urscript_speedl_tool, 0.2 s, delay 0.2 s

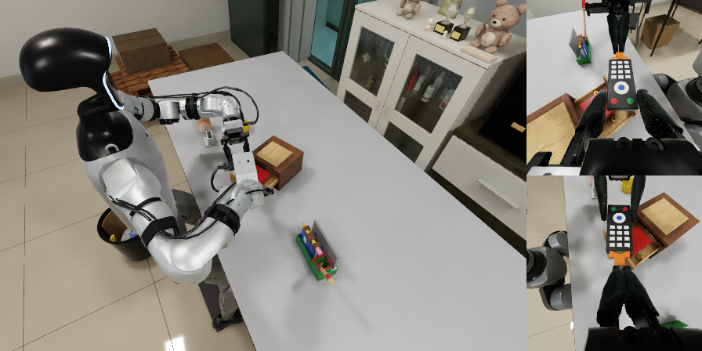R -46 585 486, -13 67 73, 98 -3 20, 0. L -69 586 583, 20 49 -85, -98 5 -21, 38. Camera 719, 0 74 67, 100 0 0

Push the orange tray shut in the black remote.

speedl(in_tool([0.014, 0.001, 0.016, 0.00, 0.00, 0.00]), a=5) # right
rq_move(255) # right
speedl(in_tool([0.000, 0.000, 0.000, 0.00, 0.00, 0.00]), a=5) # left
rq_move(255) # left
